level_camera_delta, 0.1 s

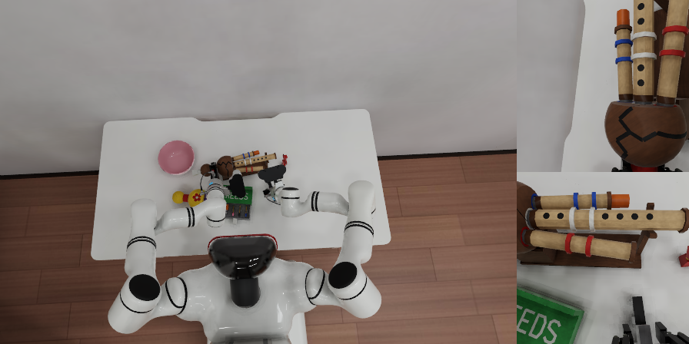R 55 1254 317, -11 94 33, 95 0 31, 32. L -175 1212 392, -14 71 69, 15 70 -70, 30. Camera 1300, 0 95 30, 100 0 0

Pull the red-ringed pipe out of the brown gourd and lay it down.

R500494498500500500499 L500500500500500500470
